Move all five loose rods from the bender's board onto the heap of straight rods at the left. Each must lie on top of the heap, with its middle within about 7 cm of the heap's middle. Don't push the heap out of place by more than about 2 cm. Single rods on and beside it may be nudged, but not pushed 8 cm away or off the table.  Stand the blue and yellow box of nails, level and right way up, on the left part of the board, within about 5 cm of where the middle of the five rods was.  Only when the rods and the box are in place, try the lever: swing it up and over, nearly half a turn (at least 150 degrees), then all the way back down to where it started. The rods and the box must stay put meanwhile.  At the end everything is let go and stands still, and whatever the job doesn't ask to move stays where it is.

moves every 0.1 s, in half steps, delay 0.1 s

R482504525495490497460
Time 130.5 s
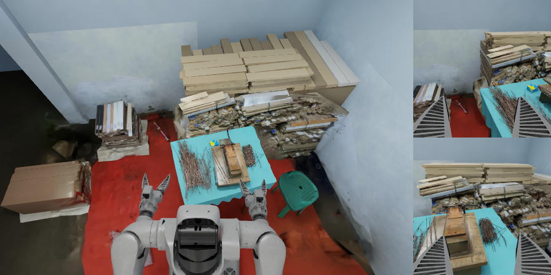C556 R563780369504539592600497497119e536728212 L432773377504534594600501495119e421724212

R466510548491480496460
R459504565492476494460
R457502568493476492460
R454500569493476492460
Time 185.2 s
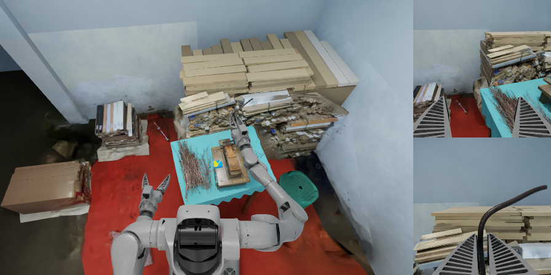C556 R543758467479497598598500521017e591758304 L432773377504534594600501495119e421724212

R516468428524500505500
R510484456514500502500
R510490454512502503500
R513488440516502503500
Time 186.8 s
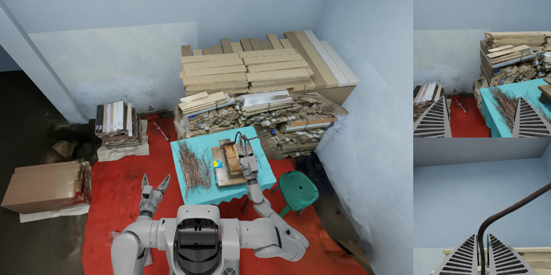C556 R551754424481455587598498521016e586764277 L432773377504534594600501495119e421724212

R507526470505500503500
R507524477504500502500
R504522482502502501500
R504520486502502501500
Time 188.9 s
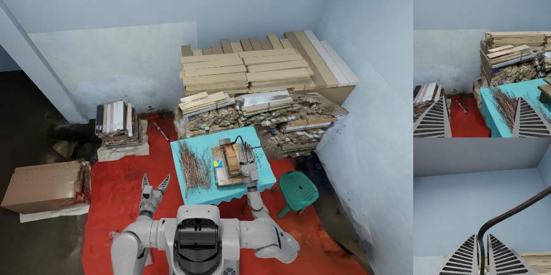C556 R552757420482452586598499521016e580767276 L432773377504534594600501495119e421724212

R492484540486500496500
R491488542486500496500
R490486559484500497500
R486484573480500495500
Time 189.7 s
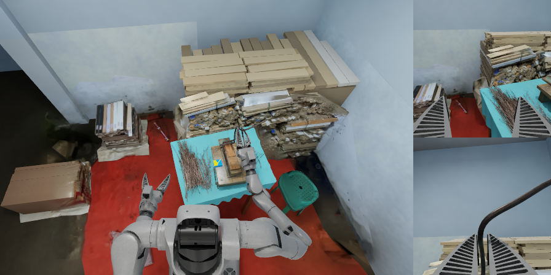C556 R548751442480471594598500521016e590762282 L432773377504534594600501495119e421724212

R492502549488500497500
R492510549488502497500
R491516562482502496500
R488520574478500494500
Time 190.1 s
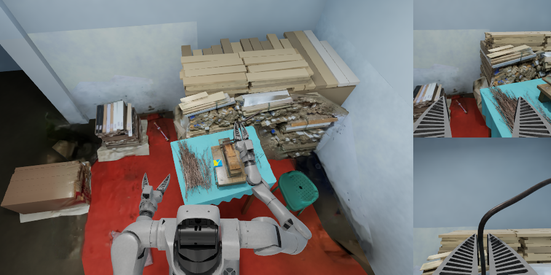C556 R545753453479481596598500521016e591761290 L432773377504534594600501495119e421724212

R493516548486500496500
R494522546485502495500
R492532556479502497500
R491538566476502495500
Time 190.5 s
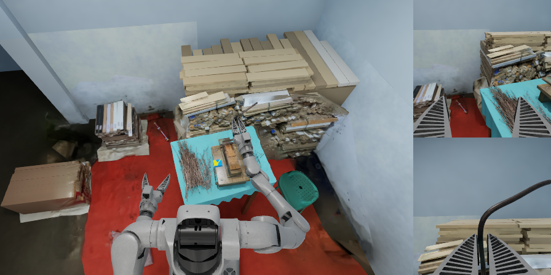C556 R543757464479494598598500521016e591760299 L432773377504534594600501495119e421724212

R495528544485502495500
R497534540483500494500
R493546548478500494500
R493554557476502495500
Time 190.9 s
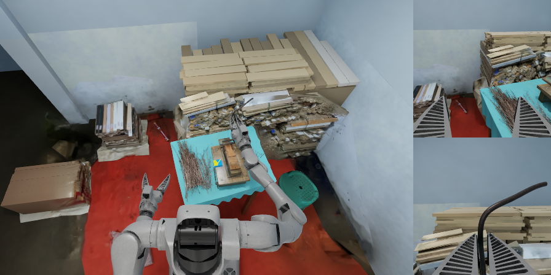C556 R541763473478507597598500522016e588759308 L432773377504534594600501495119e421724212

R496538538484502497500
R496542531485502495500
R495556535478500494500
R494566541474500494500
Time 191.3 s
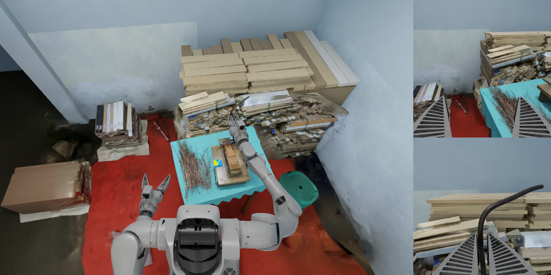C556 R540772481479520596598500521016e585758317 L432773377504534594600501495119e421724212

R496544527485500495500
R497546521485500495500
R496562522478500494500
R495572524472502494500
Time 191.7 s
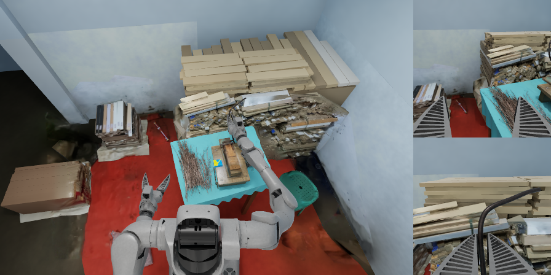C556 R539783486480533592598500521016e580755325 L432773377504534594600501495119e421724212

R496574518472500494500
R497572512472500494500
R498570510474500494500
R496570503474500494500
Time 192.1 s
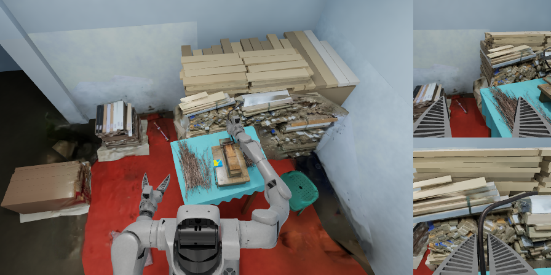C556 R539799488482551584598501521016e574751335 L432773377504534594600501495119e421724212

R497570496474500494500
R498566495474500494500
R500564487474500494500
R499554484478500494500
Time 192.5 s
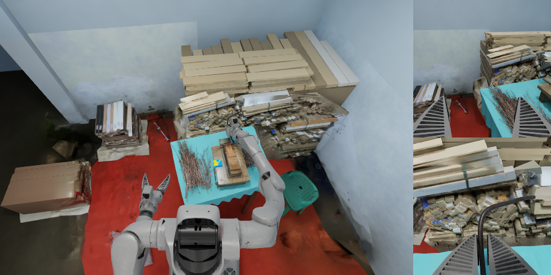C556 R540814486484567573598501520016e567746343 L432773377504534594600501495119e421724212

R500544487483500494500
R499538488485498495500
R497516496492498498500
R498508499495500497500
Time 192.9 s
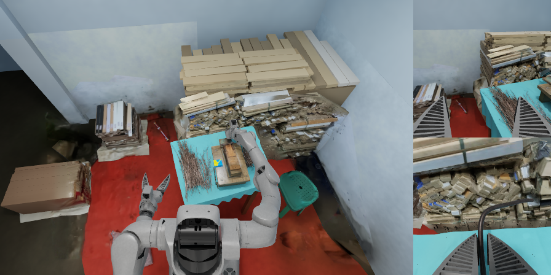C556 R540823482485575565598501521016e562743348 L432773377504534594600501495119e421724212

R500512496493500497500
R501514494493500497500
R500510496
R502508496496498498500
